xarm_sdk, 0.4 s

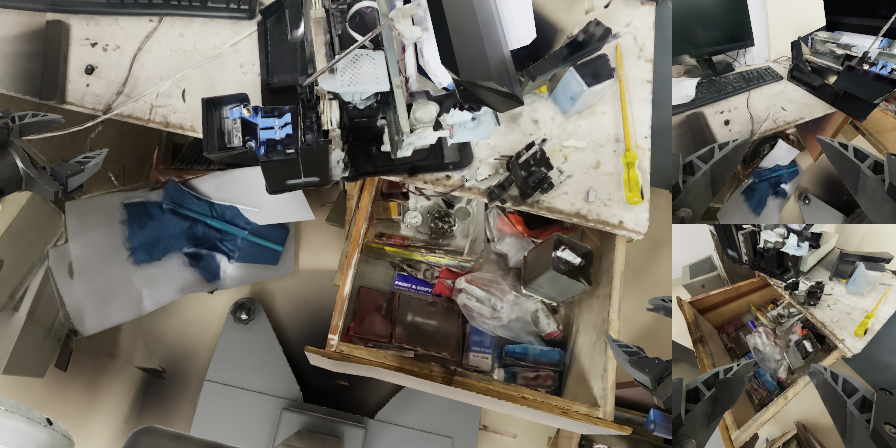R 295 -361 97, 45 53 -72, 77 -63 2, 67. L 362 406 117, 75 -31 -58, -38 -92 0, 79. Camera 113 -19 786, 30 8 -95, 24 -97 0
right.set_servo_cartesian([294.6, -360.7, 97.3, 178.7, -43.9, 51.7])
right.set_gripper_position(727)
left.set_servo_cartesian([362.0, 405.6, 116.9, 179.6, -54.6, -22.2])
left.set_gripper_position(850)

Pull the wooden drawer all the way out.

right.set_servo_cartesian([228.7, -314.0, 73.2, 179.2, -33.2, 76.9])
right.set_gripper_position(709)
